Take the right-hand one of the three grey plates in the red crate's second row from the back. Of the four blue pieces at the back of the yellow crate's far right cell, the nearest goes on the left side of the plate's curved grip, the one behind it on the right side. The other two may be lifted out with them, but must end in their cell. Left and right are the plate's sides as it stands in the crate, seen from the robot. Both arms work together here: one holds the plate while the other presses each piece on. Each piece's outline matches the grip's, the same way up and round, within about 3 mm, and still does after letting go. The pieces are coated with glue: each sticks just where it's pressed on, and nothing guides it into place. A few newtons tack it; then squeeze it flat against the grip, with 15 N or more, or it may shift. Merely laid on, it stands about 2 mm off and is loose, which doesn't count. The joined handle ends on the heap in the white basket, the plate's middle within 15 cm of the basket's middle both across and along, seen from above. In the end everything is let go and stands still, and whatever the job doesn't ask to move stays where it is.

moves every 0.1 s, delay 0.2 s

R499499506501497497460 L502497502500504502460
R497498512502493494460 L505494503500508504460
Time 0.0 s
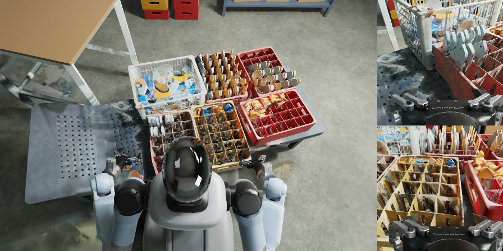C563 R582800356479558579596499526104e573761211 L423799361525558578595502468104e427765217

R494495525504486488460e550497516 L508487507501518509460e446484511
R493494535506481483460e567497527 L512481509502525512460e427477521
R491494540507477480460 L513480510501529515462
R491494542506477480460 L514479510501530515474
R492493543506476480471 L512477512502530515489
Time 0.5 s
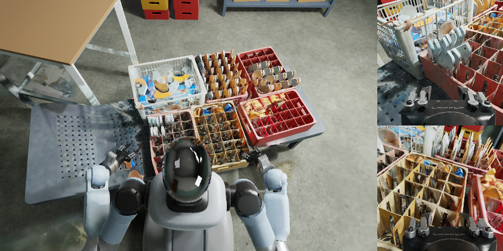C563 R580797367473557578586478546047e591760219 L428793363539561569581514443045e406759223

R492493543507476479484 L512477513502530515500
R493494543507477479493 L512477514502530515500
R492494543507477479500 L513476514502530515500
R494494543507477479500 L513479514502529515500e458449566
R494494543506477479500 L514482513502530515500
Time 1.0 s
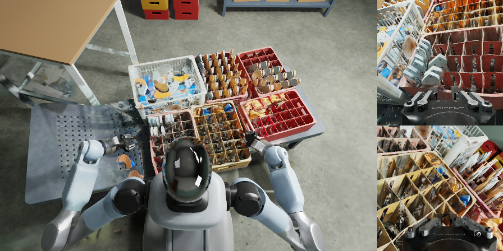C563 R575793389463560571545445570012e621754246 L436782369553572544532531411027e375743250

R495495543504480479500 L514490513501530515500
R496496542502482479500 L514495515501529515500
R496499540496488478500 L516501516501529515500
R495499541493494478500 L517505517501530515500
R489498540488500479500 L516508516501530516500
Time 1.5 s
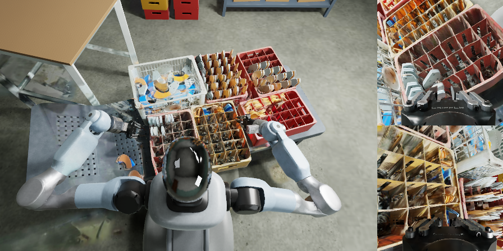C563 R572792409463571561494433574012e635741281 L445775375550585518473535411027e362712284

R489500538485506478500 L516508516501529516500
R488502537483508478500 L517507517501529515500
R488505535482509478500e462458596 L518506518501530515500
R493510534482509480500e467424587 L517508518501529514500
R503514533481509479500e456415580 L518509518501528514500
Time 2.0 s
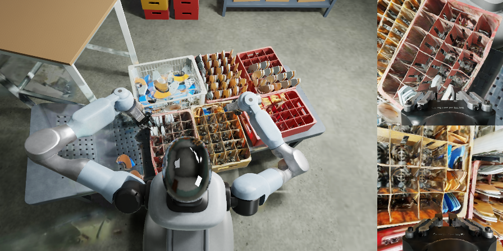C563 R567795426499592539477462589012e618749324 L454778383529596498422522441027e375683318

R508518531482507483500e447440564 L514512514501523512500
R512519528486505488500 L513513512501519509500
R513518517490504494500 L506515506500510505500
R507515509493502498500e476490515 L503516503500503502500
R505506505497501500500e490491507 L500511501
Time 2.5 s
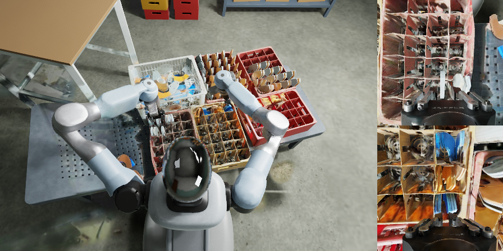C563 R565805439525596510479495598012e597724355 L461783390507599492402505479027e393675339

R506500503 L500505500
R502499501
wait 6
R502502500 L500505500
R502504501 L500510500
R504510501 L500522499
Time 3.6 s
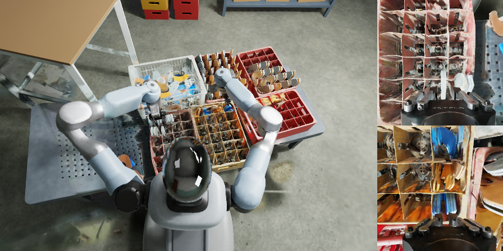C563 R566807440525597506480499598012e592721359 L462787391506600492402504480027e395677342

R506515501500501499500e497494502 L500532499
R506516501e496492503 L500534497
R507512503 L501531498
R503508502 L501521499
R500507500 L500514499e498511503
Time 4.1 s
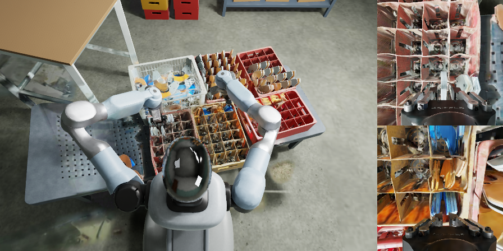C563 R569812441526596506481499598012e591720359 L462798391506600493402504480027e396681345

R498504499e497494502 L500506500e497507500
R498503499e498493502
L500499501500500499473
R498500500 L500499501500500499473
R497500499 L500499500500500499483
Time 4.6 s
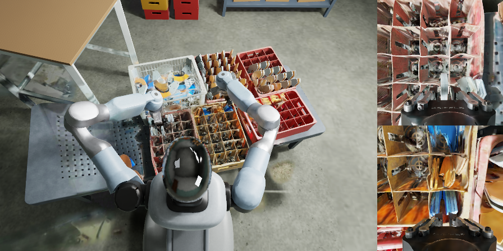C563 R570815442526596506481499598012e591719359 L462804391505600492402504480022e396686347

R497500500 L501499500500500500489
R498500500 L501500500500500500489
L501500500500500500489
hold
hold
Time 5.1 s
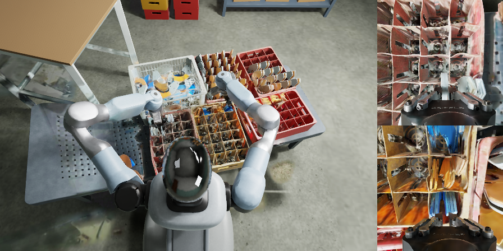C563 R570815442526596506481499598012e590719360 L462804391506600492402504480012e396686347

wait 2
R500502499
R500504498
R500505499
R501505499
R502505499e498492502
R502505500e498490502
R504503501
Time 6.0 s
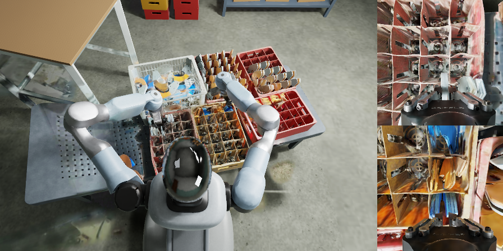C563 R569816441526597506481499598012e590719360 L462804391506600492402504480012e396686347

R503503501
R502504501
R501505500
R502506500e497495502
R500500500
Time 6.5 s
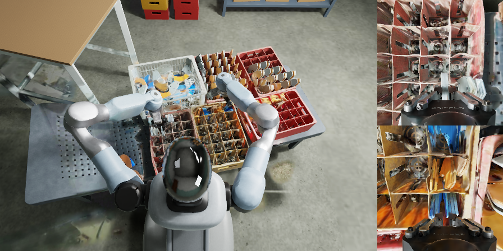C563 R570817442526596506481499598012e590717360 L462804391506600492402504480012e396686347

R500500500500500500500
hold
hold
hold
hold
